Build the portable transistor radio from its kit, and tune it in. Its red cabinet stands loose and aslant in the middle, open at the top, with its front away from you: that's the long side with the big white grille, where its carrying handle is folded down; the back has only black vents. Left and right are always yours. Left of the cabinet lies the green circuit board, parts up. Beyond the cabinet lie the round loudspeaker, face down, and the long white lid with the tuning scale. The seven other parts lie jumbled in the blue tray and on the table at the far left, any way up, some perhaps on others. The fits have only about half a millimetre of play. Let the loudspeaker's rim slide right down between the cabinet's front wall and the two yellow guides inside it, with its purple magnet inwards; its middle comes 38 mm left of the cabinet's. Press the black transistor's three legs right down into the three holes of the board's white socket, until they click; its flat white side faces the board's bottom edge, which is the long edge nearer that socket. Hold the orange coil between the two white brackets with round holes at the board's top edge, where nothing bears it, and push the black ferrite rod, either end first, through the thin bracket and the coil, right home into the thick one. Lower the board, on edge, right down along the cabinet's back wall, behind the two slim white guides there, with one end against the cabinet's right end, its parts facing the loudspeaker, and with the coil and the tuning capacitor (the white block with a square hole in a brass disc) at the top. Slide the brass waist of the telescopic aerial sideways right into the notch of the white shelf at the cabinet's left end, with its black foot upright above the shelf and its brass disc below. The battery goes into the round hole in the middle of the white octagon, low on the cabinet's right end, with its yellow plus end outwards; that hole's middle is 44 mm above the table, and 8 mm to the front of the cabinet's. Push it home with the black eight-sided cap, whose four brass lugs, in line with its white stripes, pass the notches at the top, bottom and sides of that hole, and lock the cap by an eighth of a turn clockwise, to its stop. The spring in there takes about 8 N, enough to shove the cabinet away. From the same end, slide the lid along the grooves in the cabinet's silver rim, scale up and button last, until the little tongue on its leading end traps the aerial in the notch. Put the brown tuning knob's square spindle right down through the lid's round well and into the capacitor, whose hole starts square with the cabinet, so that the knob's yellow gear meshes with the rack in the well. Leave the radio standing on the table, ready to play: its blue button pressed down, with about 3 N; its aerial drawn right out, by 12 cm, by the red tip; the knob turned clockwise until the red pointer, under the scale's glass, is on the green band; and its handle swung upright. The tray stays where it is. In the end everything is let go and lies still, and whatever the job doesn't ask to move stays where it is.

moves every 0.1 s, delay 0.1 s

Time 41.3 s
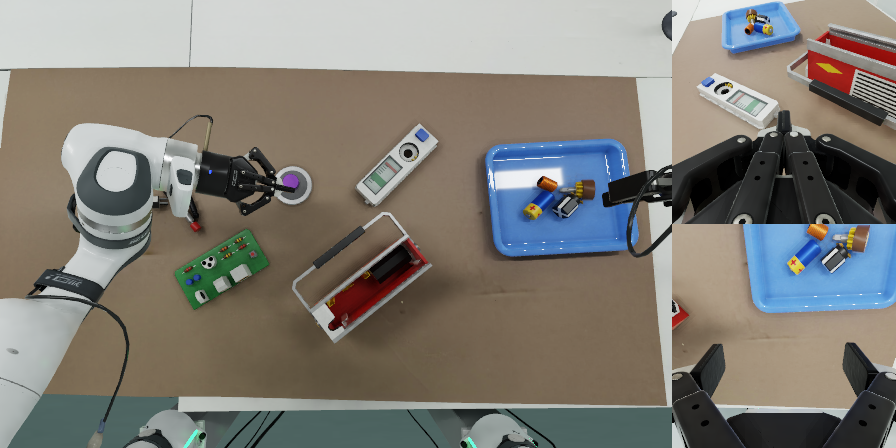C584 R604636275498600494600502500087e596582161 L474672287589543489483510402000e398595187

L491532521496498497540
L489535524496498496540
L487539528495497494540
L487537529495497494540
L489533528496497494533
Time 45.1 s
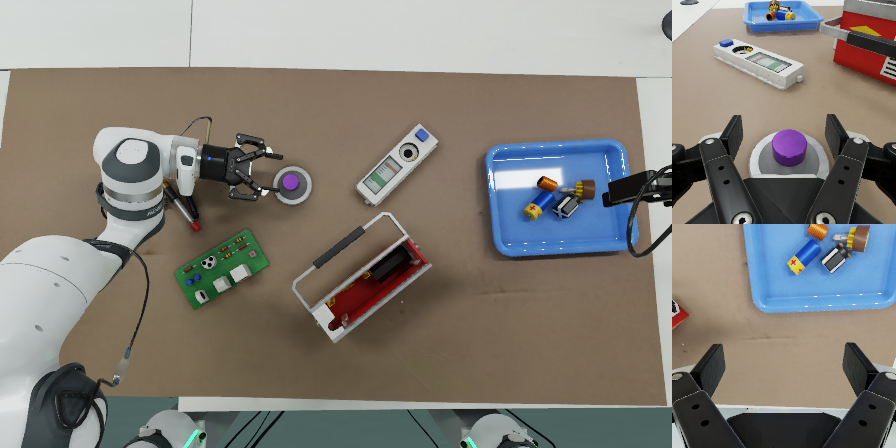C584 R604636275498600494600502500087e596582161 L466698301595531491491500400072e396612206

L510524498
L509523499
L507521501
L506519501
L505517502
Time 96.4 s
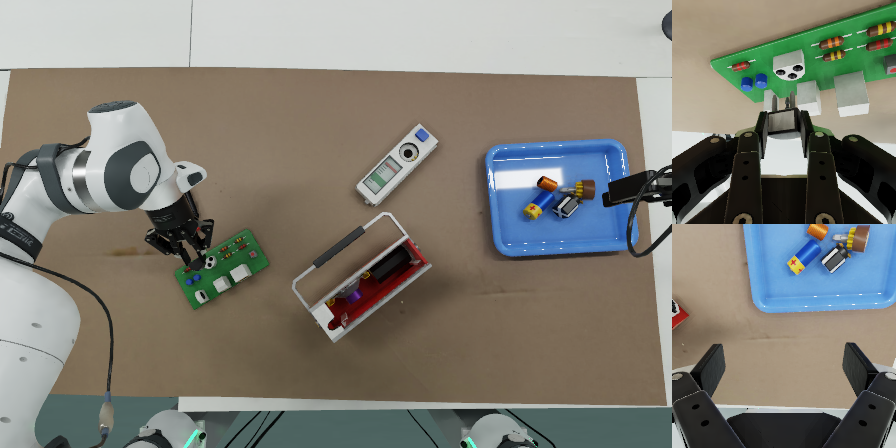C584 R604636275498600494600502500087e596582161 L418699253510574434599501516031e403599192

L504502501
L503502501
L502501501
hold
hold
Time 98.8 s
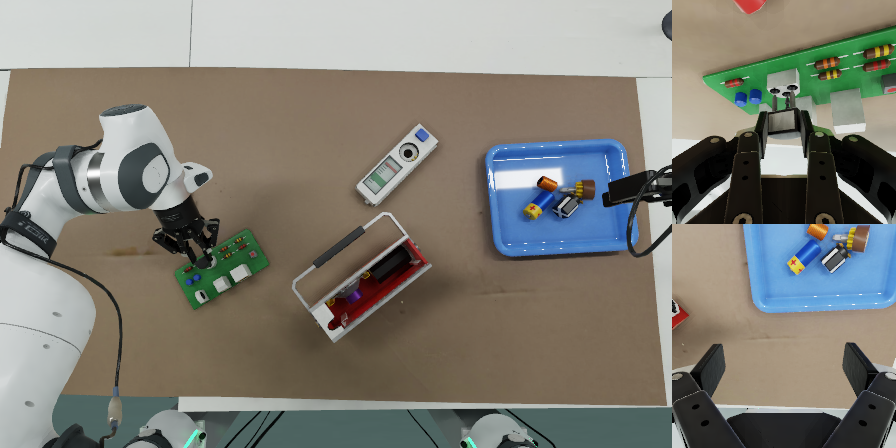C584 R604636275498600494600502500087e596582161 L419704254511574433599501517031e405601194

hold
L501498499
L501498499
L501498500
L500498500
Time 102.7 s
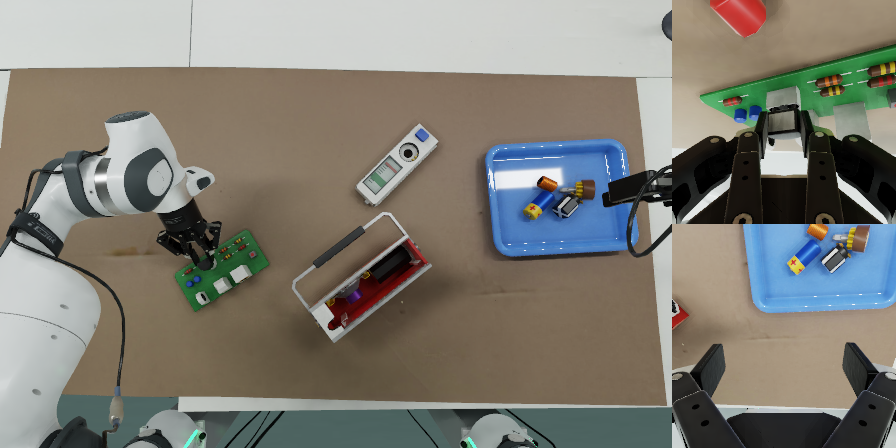C584 R604636275498600494600502500087e596582161 L419709253512573433599499517031e404602195

L500503503
L500503503
L500503503
L500503503
L500503503
L500503503
L500503503
L500503503
L500503503
L500501502
L500499500500500500490
L500499500500500500514
L500499500500500500514
L500499500500500500514
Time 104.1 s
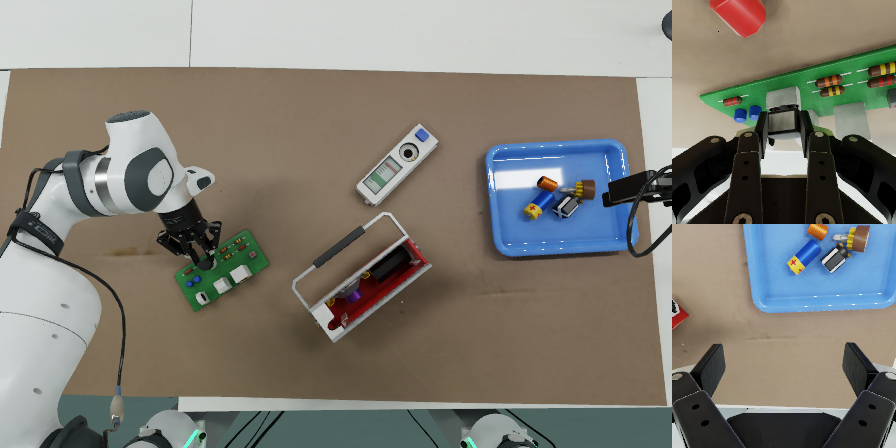C584 R604636275498600494600502500087e596582161 L419709253512573433599499516034e404602195

L500499500500500500507
L500497501
L500495502
L501494502
L500495501
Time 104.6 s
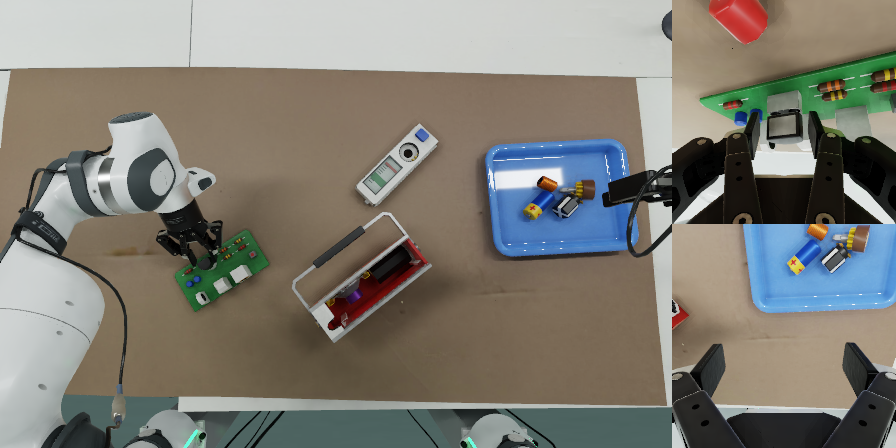C584 R604636275498600494600502500087e596582161 L419710253511573432599500516044e405603196

L500496500
L500496498
L500497498
L500497498
L499497498
L499485498
L499473497
L499462498
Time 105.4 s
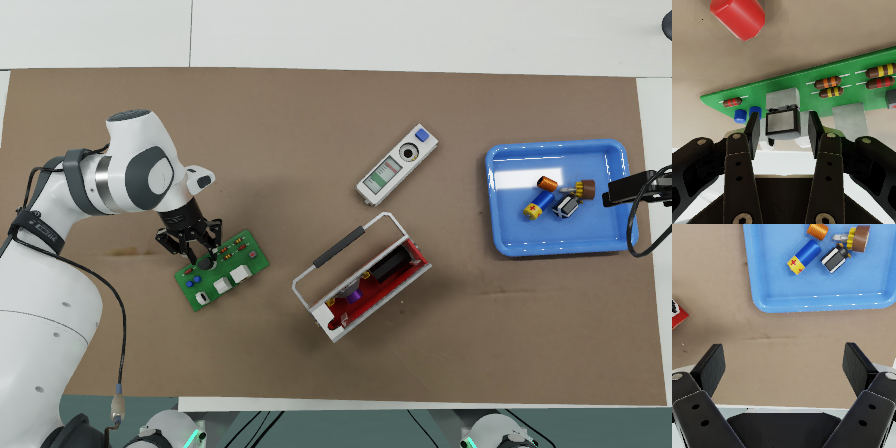C584 R604636275498600494600502500087e596582161 L419708254512573433599499516044e404602195

L499457499
L493470514502498502500
L487486528504496504500
L482501538505495505500
L480510545504494505500
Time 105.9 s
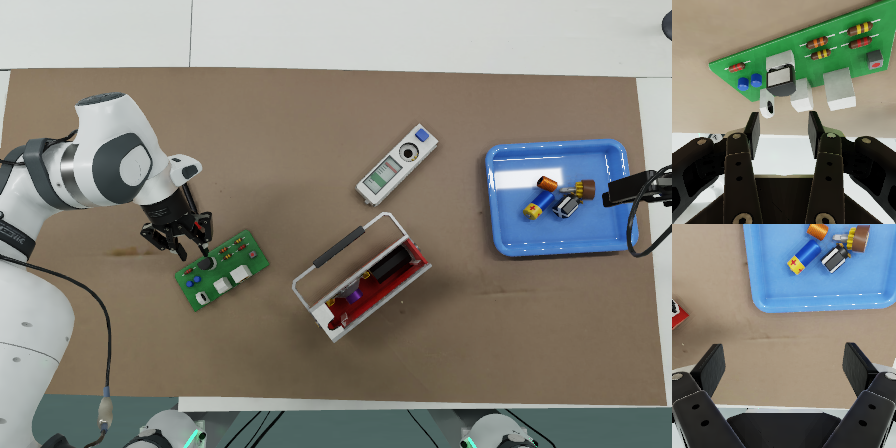C584 R604636275498600494600502500087e596582161 L418695257514575436598497518044e402600193

L479516550504493505500
L480519553504493505500
L482520555504493505500
L482519556505493504500
L483518555505493504500
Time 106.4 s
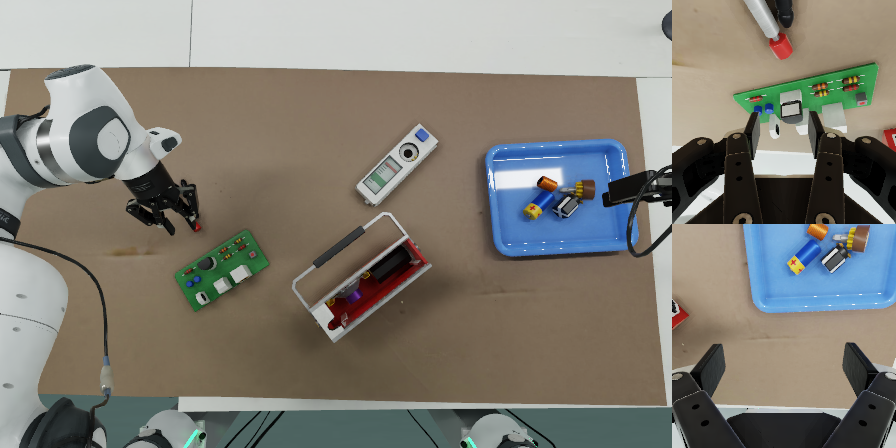C584 R604636275498600494600502500087e596582161 L411697272517580442597498525044e401605199

L482517555505493504483
L482517555505493504483
L483517552504494504484
L487516540502495504500
L489515534501496503500
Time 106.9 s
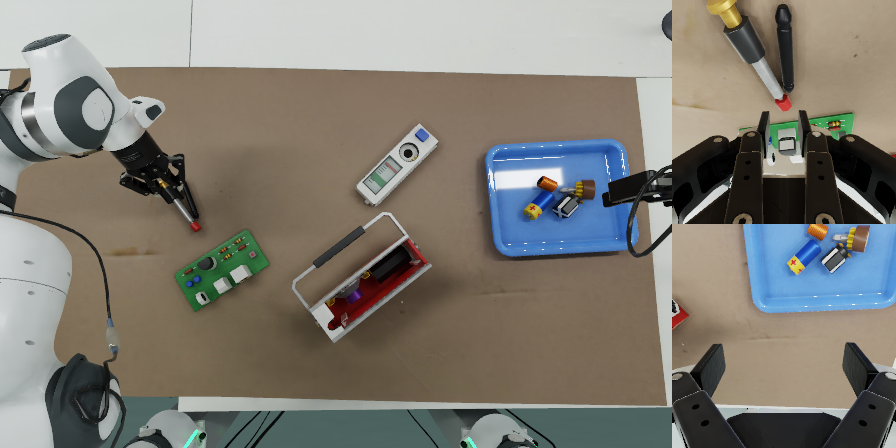C584 R604636275498600494600502500087e596582161 L405699289518585451595498532027e399614208

L492514529501496503500
L492513527501496502500
L493512524501496502500
L493512520500497502500
L494512517500497501500
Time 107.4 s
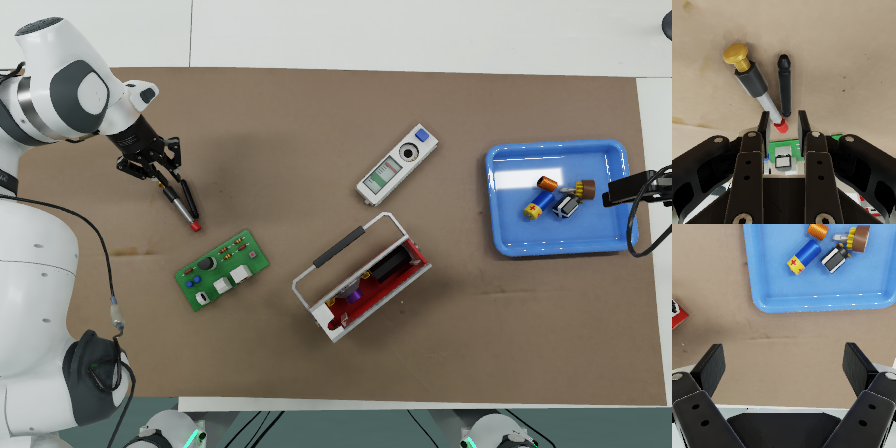C584 R604636275498600494600502500087e596582161 L402701298518587454594499535027e397622213

L495512515499497501500
L495512514499497501500
L495511514499497501500
L496512513
L497511510
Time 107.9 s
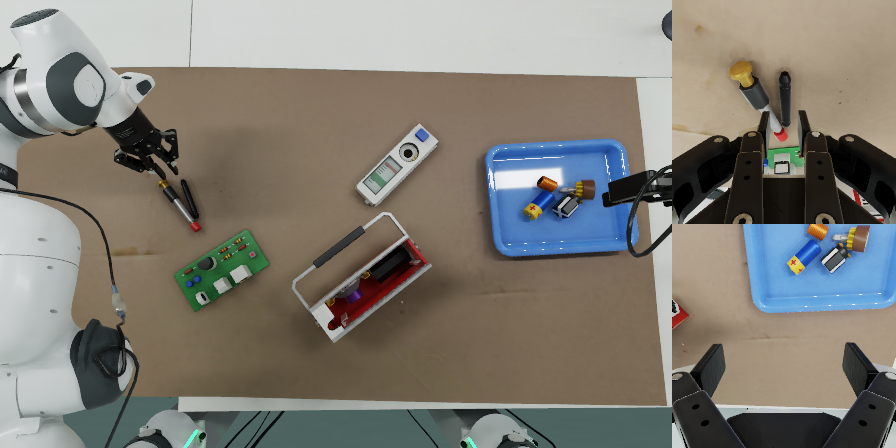C584 R604636275498600494600502500087e596582161 L401701303518588456593499536027e395627216

L498511507
L499511505
L500510504
L500510503
L499510503e497508503
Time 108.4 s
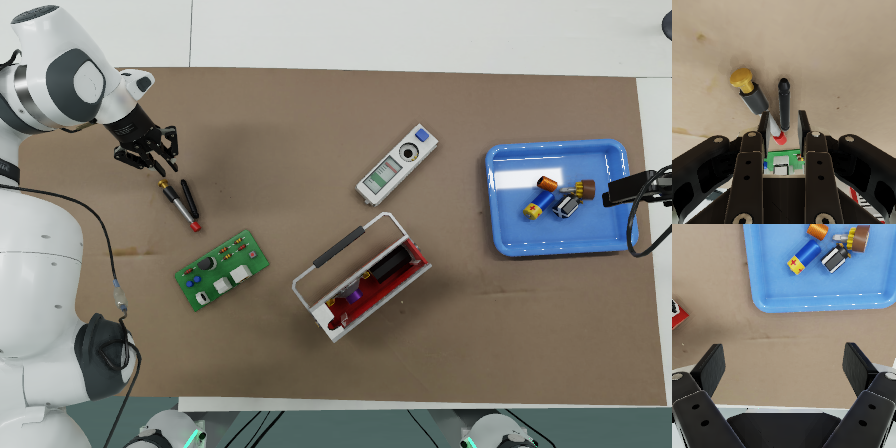C584 R604636275498600494600502500087e596582161 L400702304518588456593500537027e394630218

L499508502
L499504501e500501500
hold
L501497500
L501496499
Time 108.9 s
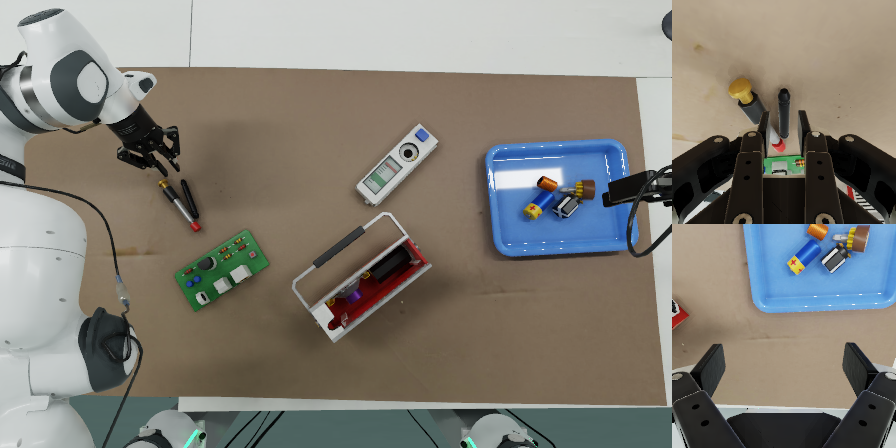C584 R604636275498600494600502500087e596582161 L400705305519587455592500538027e393633219

L500498499e503493497
hold
L500500498e503493497
L500500498e503493497
L500500498
L500500498
L500500498
L502509493501500501500
L504516489
L504516489
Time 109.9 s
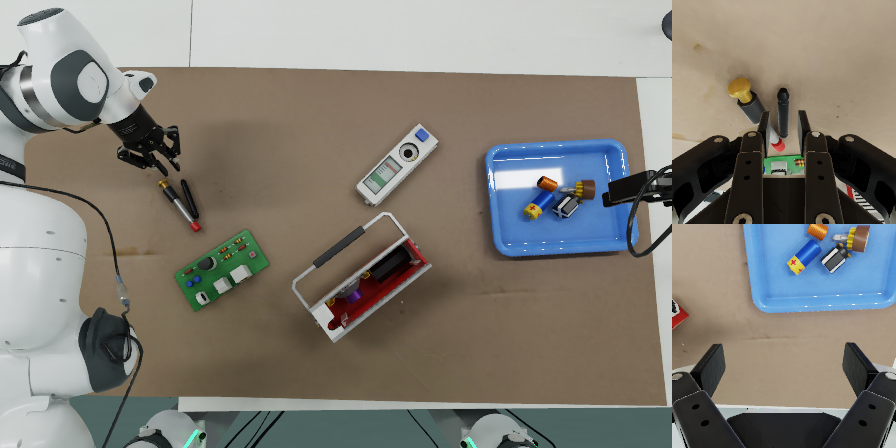C584 R604636275498600494600502500087e596582161 L400705305519587455592500539027e393633219

L504514487
L502511487
L500510489
L499507491502502500500
L499506492502503500500
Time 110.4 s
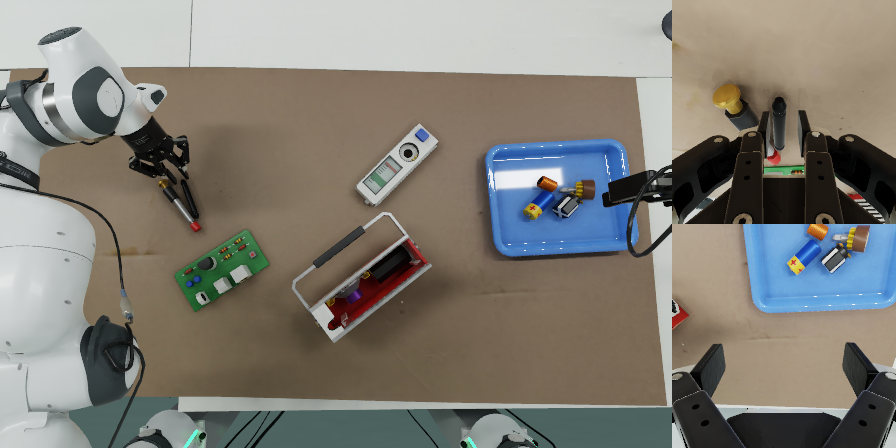C584 R604636275498600494600502500087e596582161 L403712302519587455591501541027e396628217

L499505493502503500500
L499506494502504500500
L498506494502504500500
L498507495502504500500
L497505496502504500500
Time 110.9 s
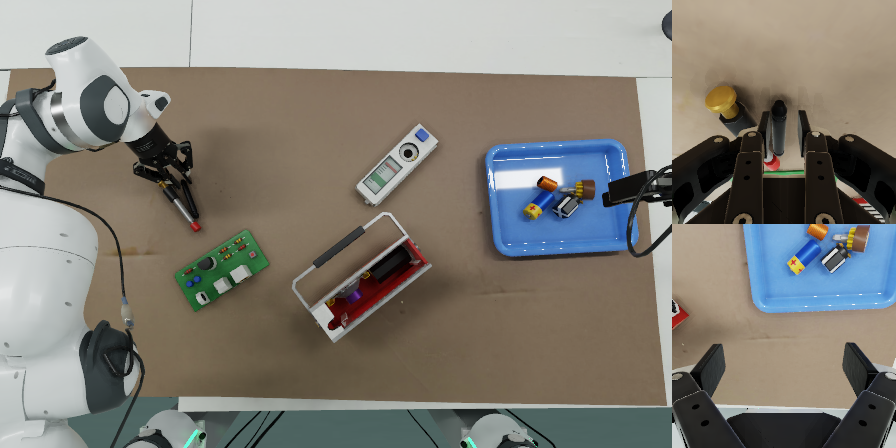C584 R604636275498600494600502500087e596582161 L403715300519587455591501541027e398626215

L497502497503504500500
L497499498503504499500
L497498499503504499500
L497497499502504499500
L497498500502504500500
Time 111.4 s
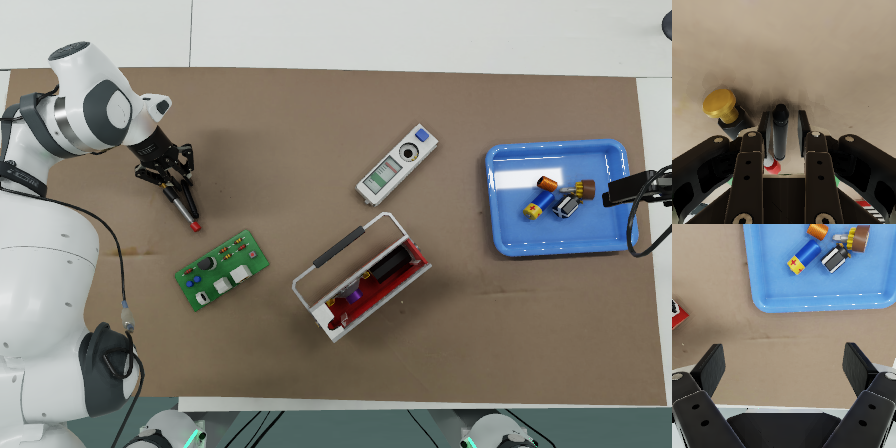C584 R604636275498600494600502500087e596582161 L403716299519587455591501541027e398625215

L498498500502504500500
L498499500501503501500
L498500499
L497500499
L497501500
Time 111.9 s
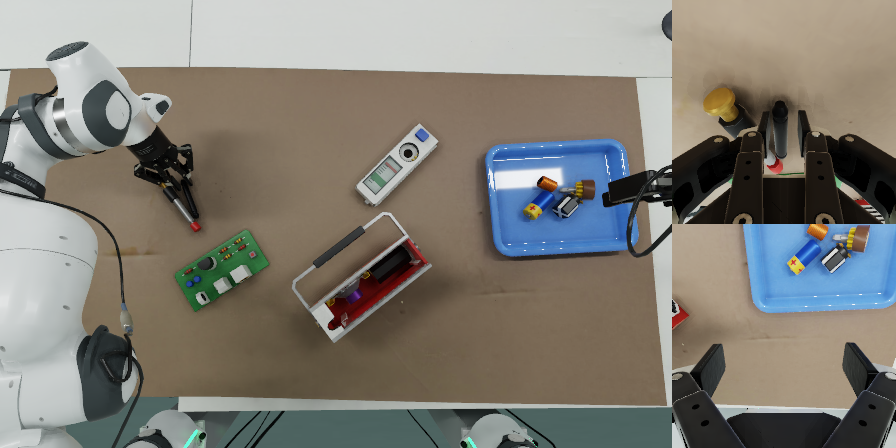C584 R604636275498600494600502500087e596582161 L403715299519588456592499538027e398624214

L498501500
hold
hold
hold
hold
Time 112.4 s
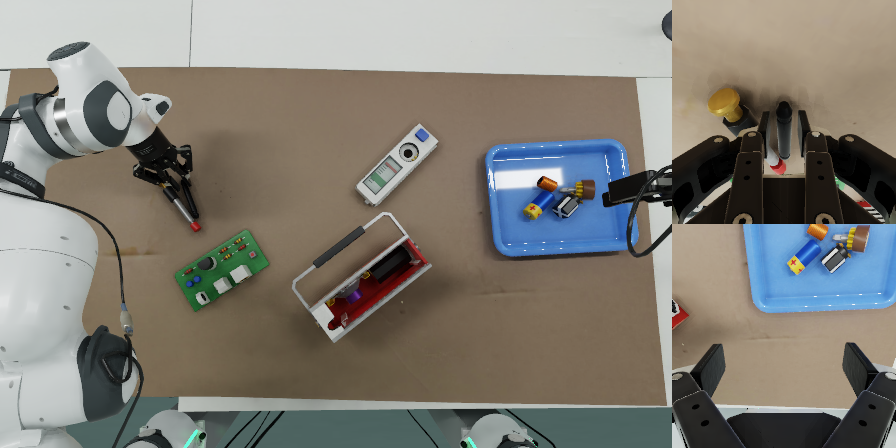C584 R604636275498600494600502500087e596582161 L403715299518588456593500538027e398624214

L500500501500500500473
L500500501500500500473
L500500501500500500476
L500500501500500500487
L500500501500500500487
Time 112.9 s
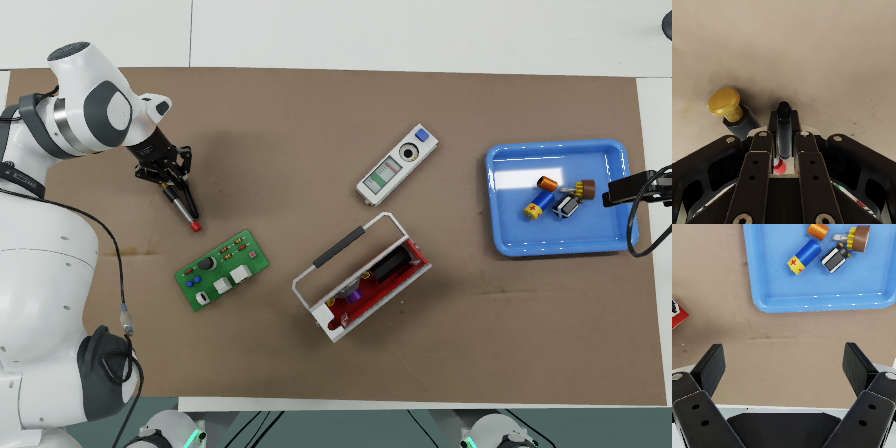C584 R604636275498600494600502500087e596582161 L403715299518588456593500538013e398623214

L500500501500500500487
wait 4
L500485501
L500470501
L500456500
L499446498
L498458497
L498473497
L499489497498497500490
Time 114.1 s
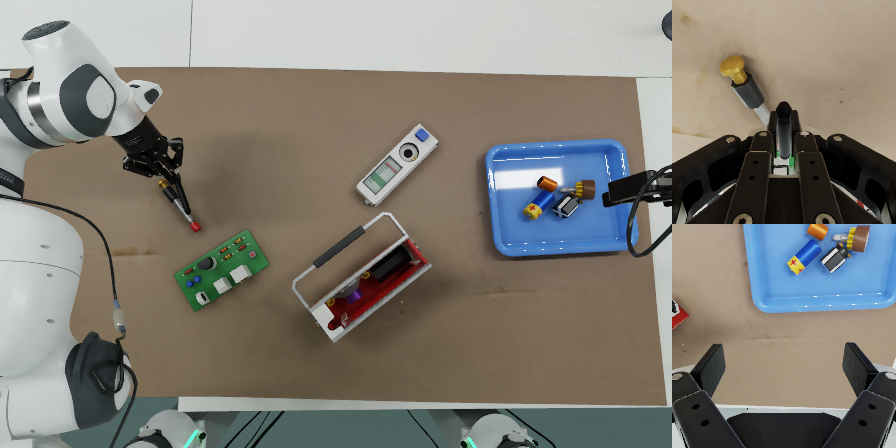C584 R604636275498600494600502500087e596582161 L403702300517589457594499535013e398621212

L499498497498497500490
L500500497498497500490
L500500497498497500490
L500500498498497500490
hold
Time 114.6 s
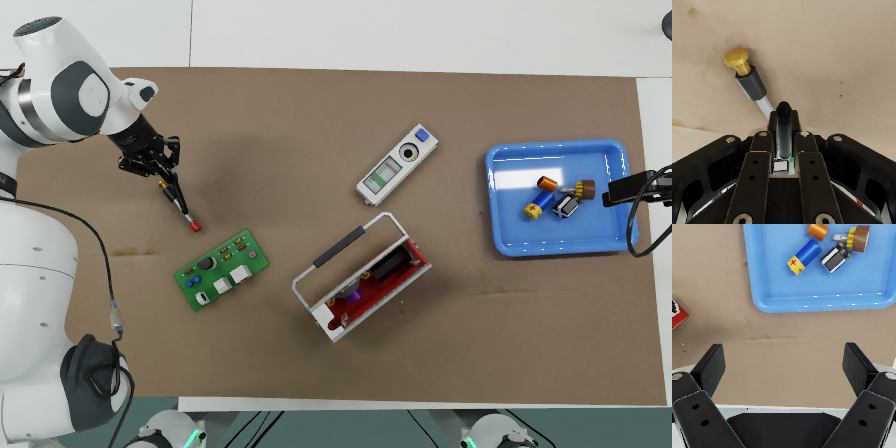C584 R604636275498600494600502500087e596582161 L402700299517589457593500537013e397620212

hold
L502501501
L502501502
L503501502
L503501502
L502500502
L502500502
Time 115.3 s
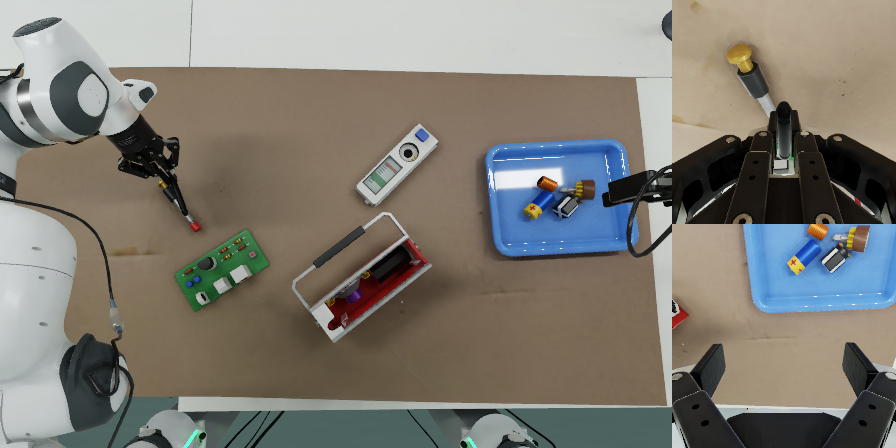C584 R604636275498600494600502500087e596582161 L402700298517588456593501538013e397620212

L501500502
hold
hold
hold
hold
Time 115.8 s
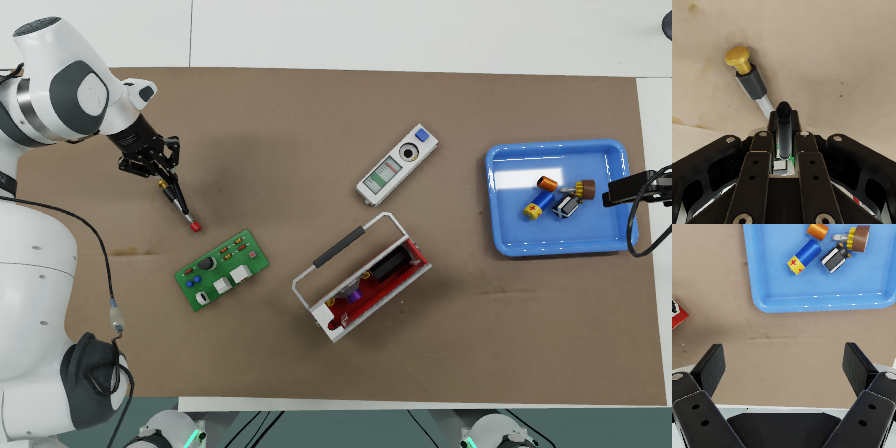C584 R604636275498600494600502500087e596582161 L403700299518588456592500538013e397620212

hold
R502513502500504500500 L500486493499497500490
R503526504501509500500 L499473486498494501490
R505538506501513499500 L498460480497491501490
R507547507501516499500 L497452473497488501490
R507549506501517499500 L496449468496486501490
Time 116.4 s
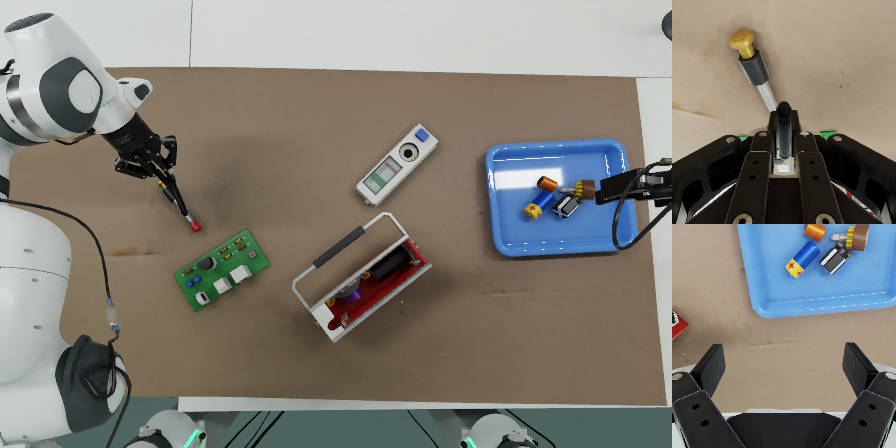C584 R604642277498600495600501493087e596582162 L403695297519587455590502543013e396619211

R508548506501517499500 L496451464496485501490
R508549506501517500500 L497460459495483500490
R509550507501517500500 L499468456494482500490
R508546507501516500500 L501476456494483500490
R507547507502517500500 L502485455494482501490
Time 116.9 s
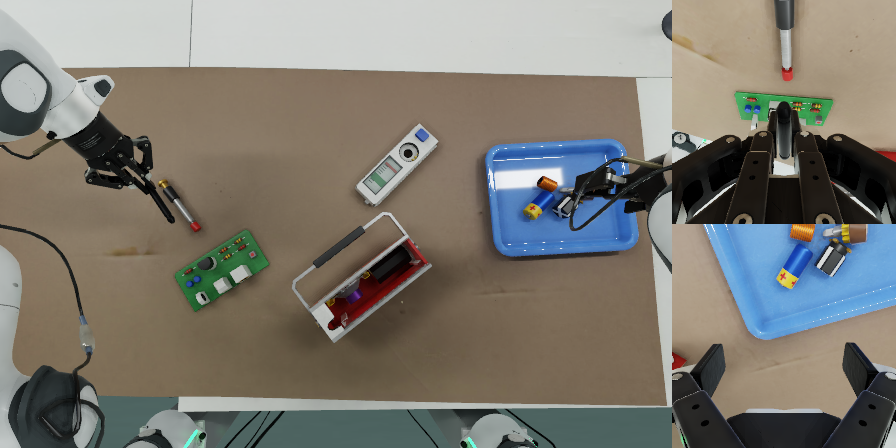C584 R607659279499600496597500474087e596582163 L400679288526585454580507560013e394609204

R506548508502518500500 L502491455494481501490
R505545507502517500500 L502496458495482501490
R506547507501517500468 L502499458496482500490
R506548508501517500468 L502500458496481500490
R506545508501517501470 L503500460496482500490
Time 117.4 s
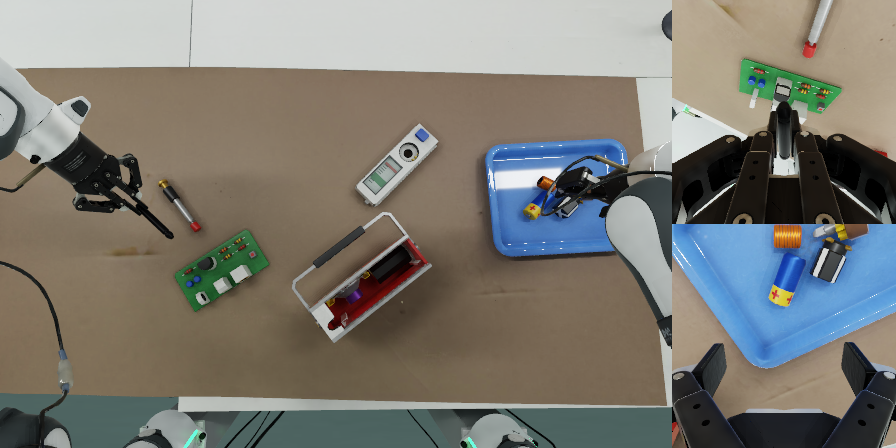C584 R609675281500600497590499456077e597583166 L399676277534582454565515575013e393600194

R506547508502517501487 L503500458496481500490
R506548508502518501500 L503500458496481501490
R505545508502517501500 L503500460497482501490
R505546508502517501500 L504500458497482500490
R505547509502518501500 L504500457496481500490
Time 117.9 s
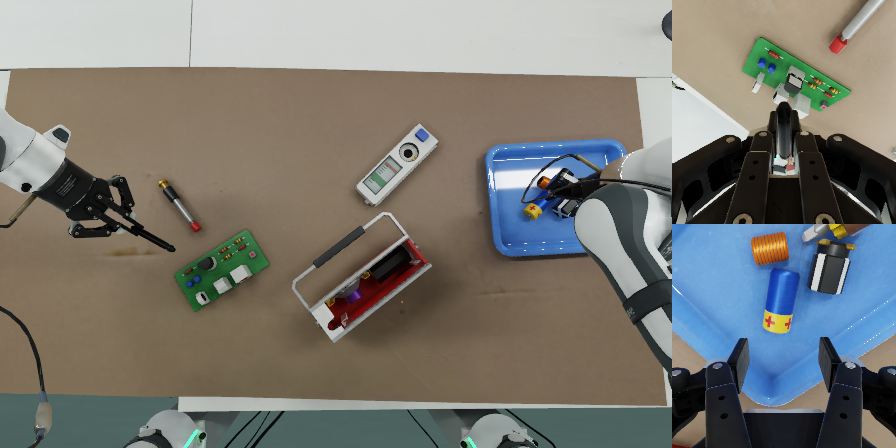C584 R612693284501600499579499438055e597586173 L398676266543580457544524587013e390592183

R505545508502517501500 L504500459497482500490
R504532506501512501500 L504501455496480500490
R502519504501508501500 L504501452495477500490
R500508503501505502500 L504501447494475501490
R499502503501504502500 L505501444494474501490
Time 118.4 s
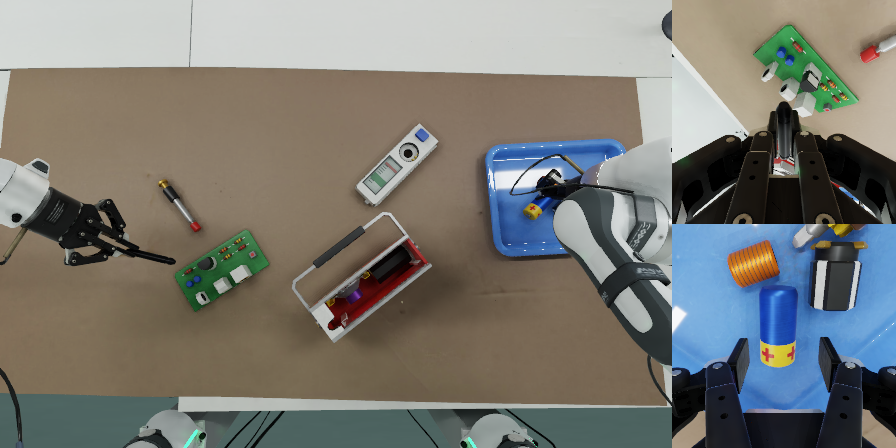C584 R613704285501600499571498429055e597588178 L397676257550578461522532592013e386587172

R499500503501503502500 L505502442495474501490
R500500503501503501500 L504504441495474501490
R500500502 L502511440495474501490
L500517440495474502490
L500527442495477503490
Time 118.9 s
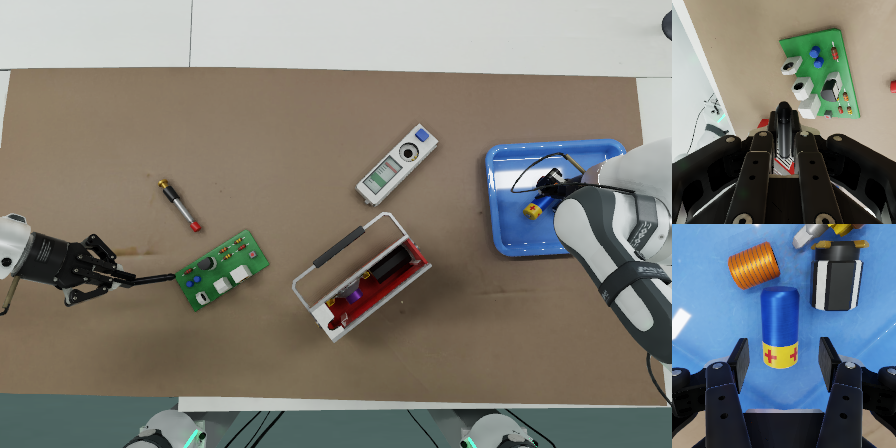C584 R613704285500600500569499427055e597588179 L396677242560575472489542590013e379582153

L501535445496480503490
L503536453497484504490
L504541460498488504490
L504544465498490504490
L504545469499492503490
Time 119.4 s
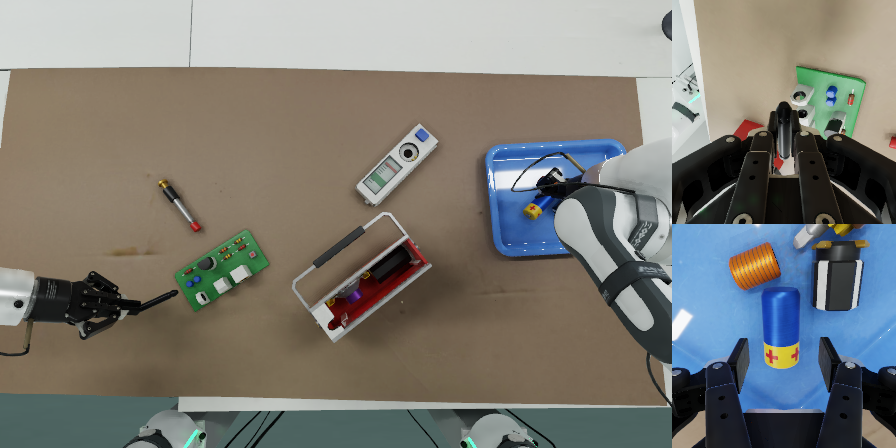C584 R613704286500600500568500427055e597588179 L395688230565574482466549580013e375582138

L504535475500495503490
L505530479501496502490
L506525483501497501490
L506524484501497501490
L506522485501497500490
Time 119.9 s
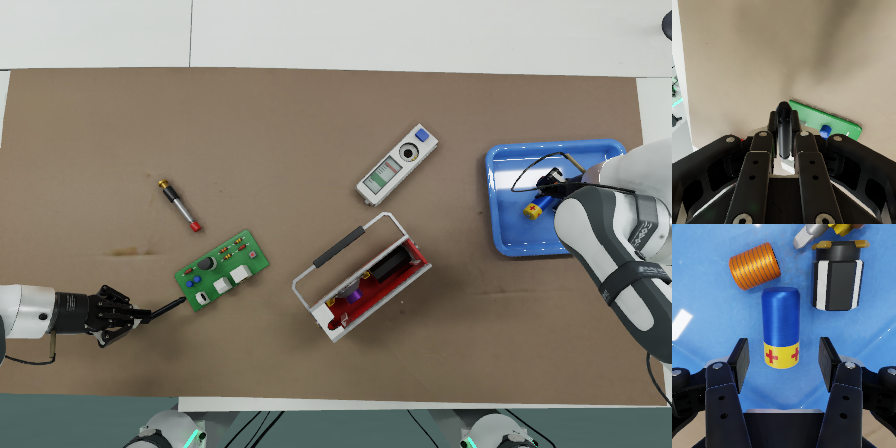C584 R613704286500600500568500427055e597588179 L394700224564576485458550576013e375582137

L506520487
L505518488501498500490
L504517489
L504517490
L504517490502499500490
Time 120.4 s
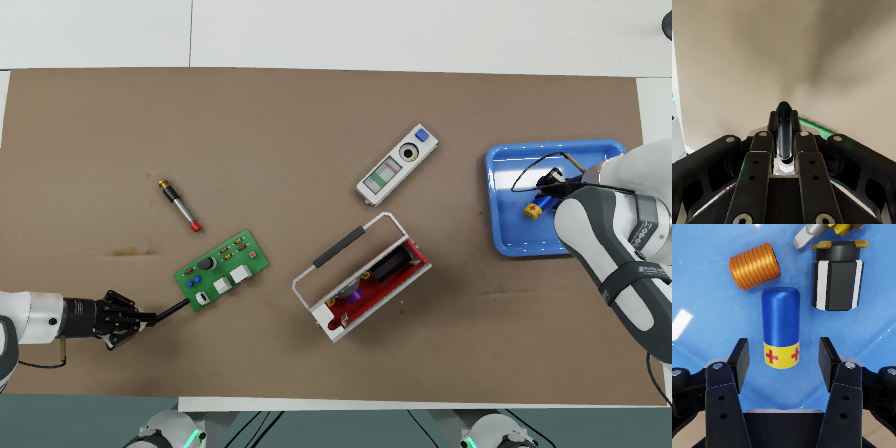C584 R613704286500600500568500427055e597588179 L395704222564576487455550574013e375582137

L504517490
L504515490
L504512491
L503509492
L503508492502502499490
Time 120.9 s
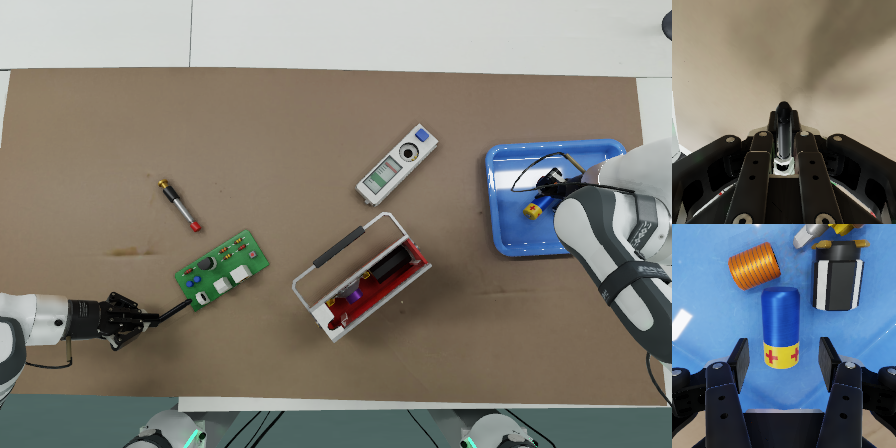C584 R613704286500600500568500427055e597588179 L395707221564576488453551572013e376582138

L503508492502502499490
L503508492502502499490
L503507493503502499490
L503505495
L503502498
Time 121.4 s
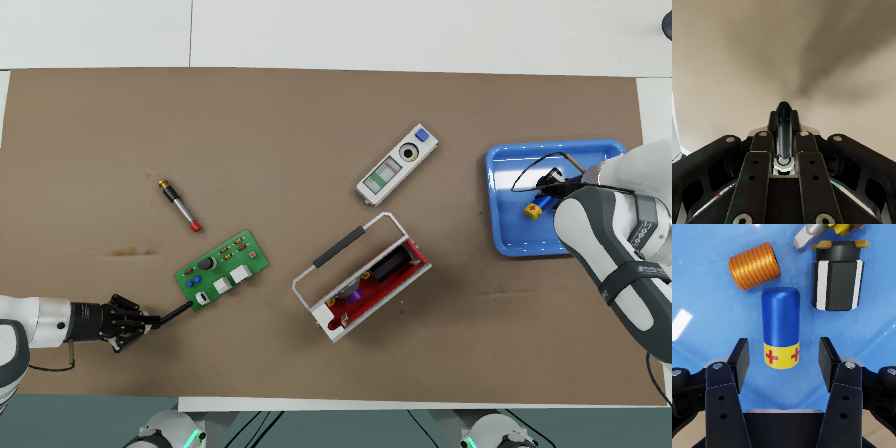C584 R613704286500600500568500427055e597588179 L395709220564576488454550573013e375582138

L502499500
L502497501
L502497502
L502497502
L502497502
L501497501
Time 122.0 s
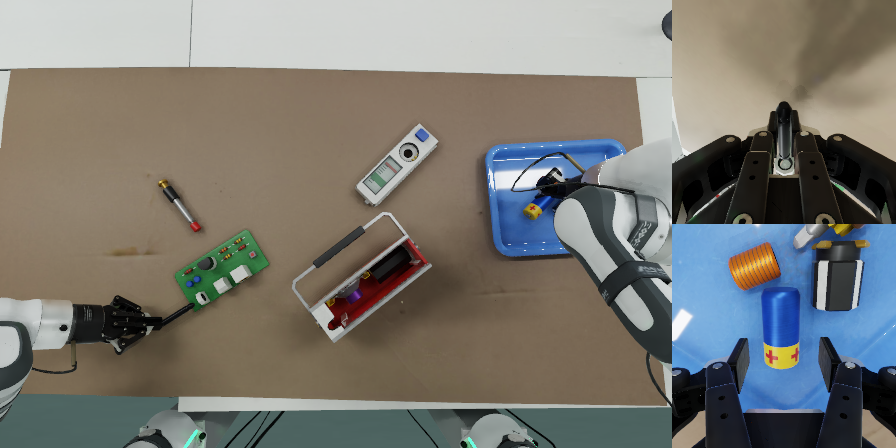C584 R613704286500600500568500427055e597588179 L395710219564576488455550574013e375582138

L501497501
L500497501
L500497501
R500508500502499499500 L500497501
R500515500503498498500 L500497500
R500519500503498497500
R499517498502498497500
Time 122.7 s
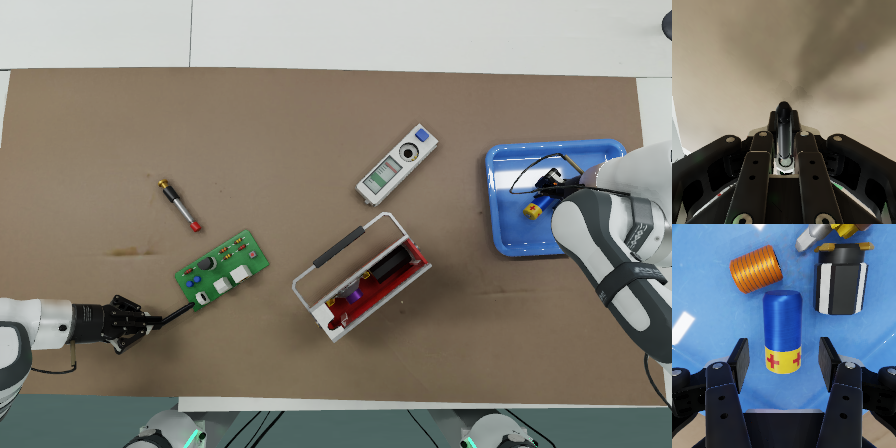C584 R613706286501600502568501427055e597589179 L396709220564576489455549575013e375582137

R500514499501498497500
R502511499500498497500
R503509500500499497500
R504509500
R504509500
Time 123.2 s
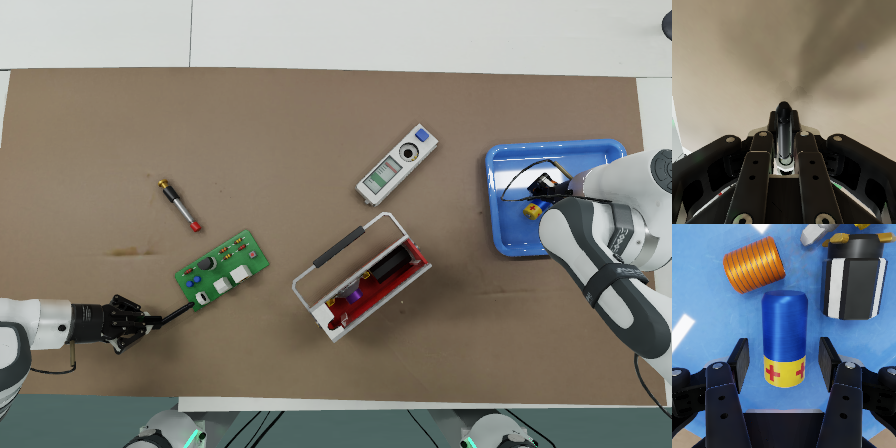C584 R612712286502600504569502428055e596589180 L396709220564576489455549575013e375582137

R503509500
R503506500
R503504500
R503501500
R503500500
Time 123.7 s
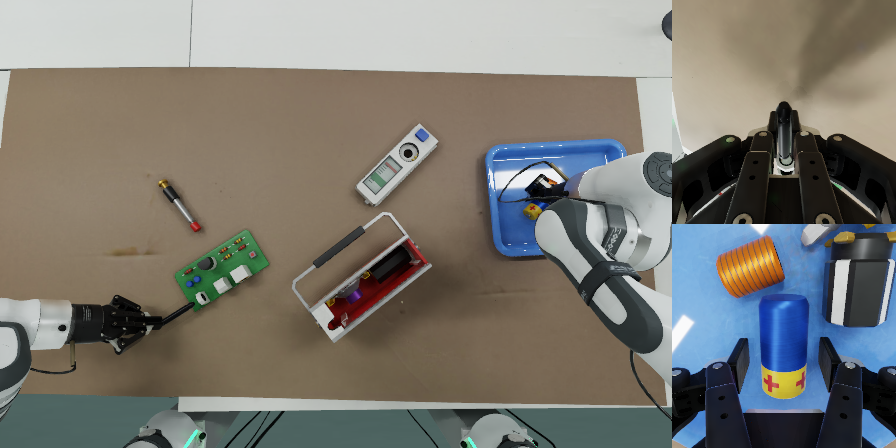C584 R612714286502600504569501428055e596590182 L396709220565576489455549574013e375582137

R503499500
R503499500
R502499500
hold
hold
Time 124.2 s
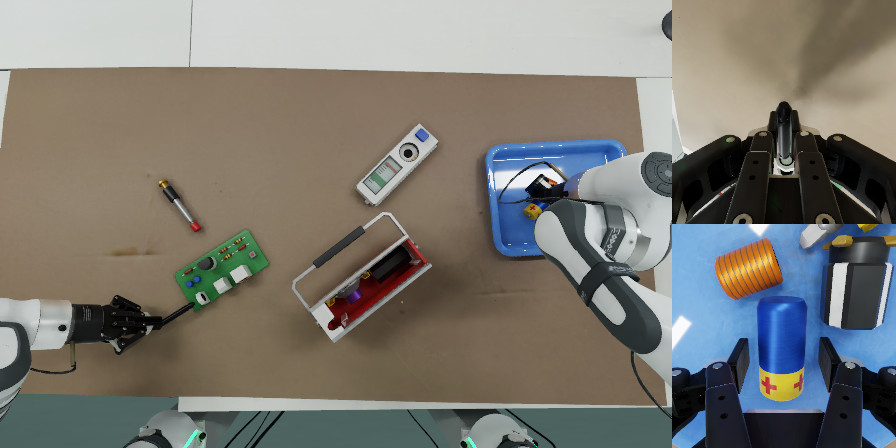C584 R613714286503600503570500428055e596590182 L396709219565576489455550574013e375582137

hold
hold
hold
hold
R500500500500500500460
